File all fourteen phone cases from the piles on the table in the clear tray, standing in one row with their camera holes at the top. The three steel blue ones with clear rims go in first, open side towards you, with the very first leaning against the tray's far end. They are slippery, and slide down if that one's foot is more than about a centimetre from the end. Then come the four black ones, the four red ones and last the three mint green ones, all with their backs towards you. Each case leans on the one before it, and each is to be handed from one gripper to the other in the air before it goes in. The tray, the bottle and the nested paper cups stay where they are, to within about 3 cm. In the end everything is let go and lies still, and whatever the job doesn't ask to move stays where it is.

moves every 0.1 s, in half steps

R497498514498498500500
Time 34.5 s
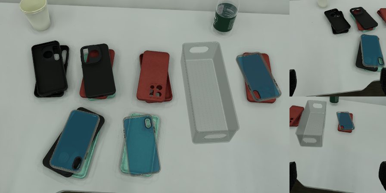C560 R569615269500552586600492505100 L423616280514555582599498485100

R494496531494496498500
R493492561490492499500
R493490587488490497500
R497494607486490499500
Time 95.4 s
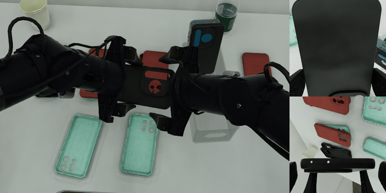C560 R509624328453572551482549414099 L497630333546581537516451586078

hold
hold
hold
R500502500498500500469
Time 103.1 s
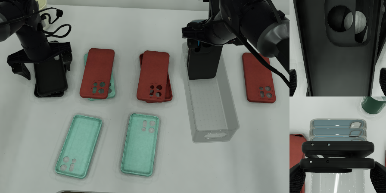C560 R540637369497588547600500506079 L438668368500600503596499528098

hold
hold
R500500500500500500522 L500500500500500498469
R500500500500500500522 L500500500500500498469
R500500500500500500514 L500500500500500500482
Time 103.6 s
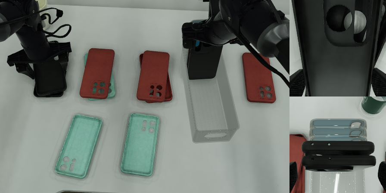C560 R540637369497588547600500506099 L438668368500600503596499528078

L498500500500500500490
L498500500500500500490
L500500500500500500490
R502488494 L498480500
R501476488 L498462500
R499458468498496502500 L513434487502516494490
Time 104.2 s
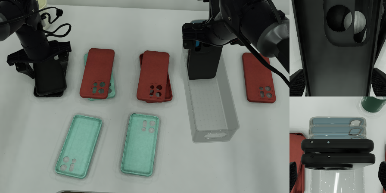C560 R540636368497589546600500507099 L438666368501600503596499527078

R496438452498492502500 L528410474503530486490
R482444425493476507500 L548406454502552478490
R468462402487462511500 L561418437502564472490
R457476389485450515500 L568430426504572470490
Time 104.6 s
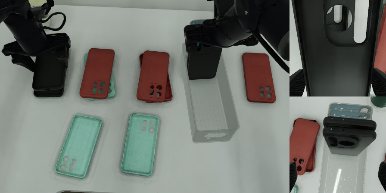C560 R537628357487590542598505520099 L444653362513599503599487501078

R453480387485446517500 L570434422505574467490
R451476388492446521500 L572436420509574467490
R449472388496446524500 L574438420513574467490
R449470390500446526500 L579444415517572464490
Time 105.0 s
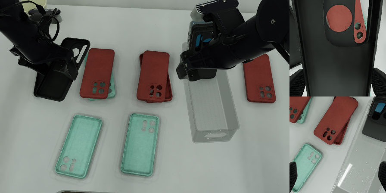C560 R529624339465589530586518548099 L455644349531595499588470462078

R449466390504446528500 L583446413519572464490
R449460394511448531500 L585450411521570462490
R451456394515450533500 L585450411523568462490
R452454400521452534500 L583452409527566460490
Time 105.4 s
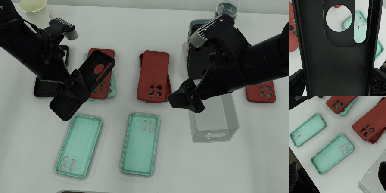C560 R522617322443579521565528571099 L468637334548587492559461430078

R454452401523454536500 L583452407531566457490
R456450407527458536500 L581454405532564455490
R461448411531462538500 L578454403534562455490
R463450417533466537500 L574456398536558453490
